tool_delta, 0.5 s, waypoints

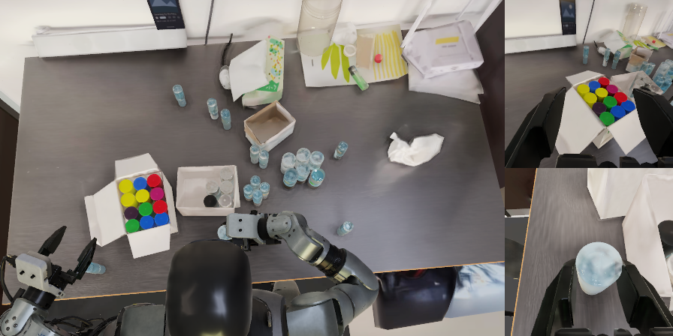R -63 965 142, -81 58 -1, 0 2 100, 31. L -327 792 109, 36 23 90, 93 -8 -35, 60. Camera 1050, 0 96 30, 100 0 0

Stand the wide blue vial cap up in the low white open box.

R636562416504553513489 L521541569449516483499
